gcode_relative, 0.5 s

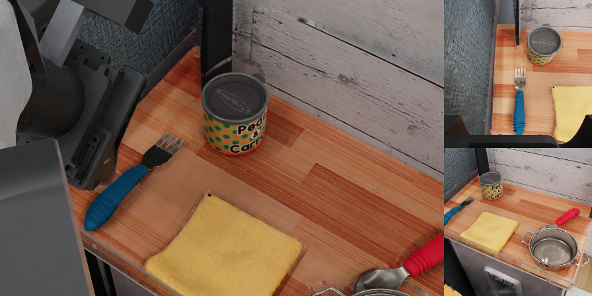R 205 200 98, 58 6 -81, 7 -100 -2, 48. Camera -25 -125 597, 50 37 -78, 60 -80 0

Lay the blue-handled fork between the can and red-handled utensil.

G91 G1 X-0.4 Y0.9 Z0.1 A0.2 B0.1 C0.1 S48.3
